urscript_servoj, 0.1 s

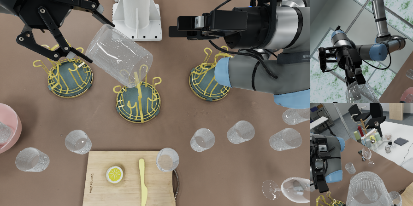R joints 65 -43 99 -47 137 45, 595 -77 540, 27 75 -60, 76 -55 -34, 67. L joints -60 -143 -68 -213 -127 6, 565 52 543, -1 -100 0, -58 1 -82, 88. Camera 834 -16 815, -40 9 -91, 7 100 7
servoj([1.1303, -0.7582, 1.7250, -0.8264, 2.3998, 0.7776]) # right
rq_move(60) # right
servoj([-1.0387, -2.4924, -1.1917, -3.7139, -2.2103, 0.1041]) # left
rq_move(0) # left

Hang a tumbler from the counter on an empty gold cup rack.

servoj([1.1326, -0.7532, 1.7242, -0.8314, 2.4035, 0.7725]) # right
rq_move(177) # right
servoj([-1.0372, -2.4912, -1.1907, -3.7164, -2.2068, 0.1099]) # left
